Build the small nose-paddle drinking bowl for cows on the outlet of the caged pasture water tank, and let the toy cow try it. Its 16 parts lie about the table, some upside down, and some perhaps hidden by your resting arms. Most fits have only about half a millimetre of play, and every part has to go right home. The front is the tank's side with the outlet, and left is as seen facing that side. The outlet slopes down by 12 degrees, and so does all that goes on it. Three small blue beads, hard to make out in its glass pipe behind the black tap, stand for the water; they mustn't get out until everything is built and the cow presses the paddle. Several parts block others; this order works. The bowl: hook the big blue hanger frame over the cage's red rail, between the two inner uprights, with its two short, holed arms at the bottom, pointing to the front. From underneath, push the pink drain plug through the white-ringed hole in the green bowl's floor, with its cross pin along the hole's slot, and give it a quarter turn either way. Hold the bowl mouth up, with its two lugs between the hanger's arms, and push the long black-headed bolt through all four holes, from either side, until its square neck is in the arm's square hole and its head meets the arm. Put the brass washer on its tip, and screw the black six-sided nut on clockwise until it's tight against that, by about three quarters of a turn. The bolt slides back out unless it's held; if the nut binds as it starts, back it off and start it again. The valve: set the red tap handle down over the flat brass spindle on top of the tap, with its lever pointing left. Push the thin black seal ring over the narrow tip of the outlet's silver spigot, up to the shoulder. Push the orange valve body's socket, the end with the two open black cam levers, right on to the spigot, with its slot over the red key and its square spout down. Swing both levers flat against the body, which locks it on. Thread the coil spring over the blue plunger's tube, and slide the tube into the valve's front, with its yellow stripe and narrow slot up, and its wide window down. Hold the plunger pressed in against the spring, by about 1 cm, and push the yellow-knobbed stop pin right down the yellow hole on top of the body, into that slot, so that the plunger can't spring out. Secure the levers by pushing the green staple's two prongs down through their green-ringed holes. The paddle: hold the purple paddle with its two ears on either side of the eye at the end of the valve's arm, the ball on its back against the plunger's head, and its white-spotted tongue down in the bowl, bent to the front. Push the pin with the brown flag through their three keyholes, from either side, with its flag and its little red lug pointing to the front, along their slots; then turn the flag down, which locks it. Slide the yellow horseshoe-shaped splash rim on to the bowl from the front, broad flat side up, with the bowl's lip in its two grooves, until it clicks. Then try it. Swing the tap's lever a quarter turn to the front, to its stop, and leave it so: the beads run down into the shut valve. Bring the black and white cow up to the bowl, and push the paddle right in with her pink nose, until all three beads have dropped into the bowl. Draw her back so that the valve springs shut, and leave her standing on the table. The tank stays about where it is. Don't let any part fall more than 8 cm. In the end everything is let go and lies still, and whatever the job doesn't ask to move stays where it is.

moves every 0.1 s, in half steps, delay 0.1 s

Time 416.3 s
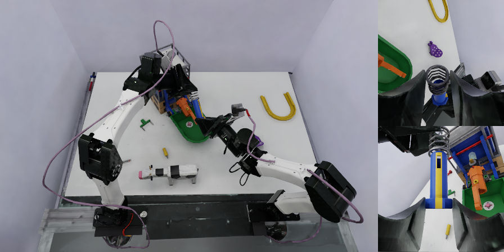C559 R518683372439489579560558555038 L511671396579542545556422473035

L507508484
L508510480
L507514478
L509514477
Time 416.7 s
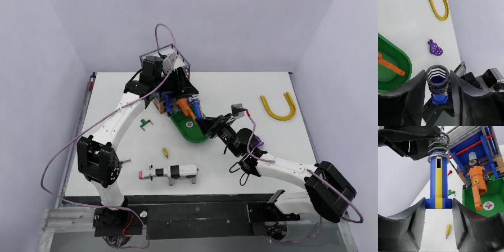C559 R518683372439489579560558555038 L512673393579542545557423472035

L509514477
L508514480
L508514480
L508512480
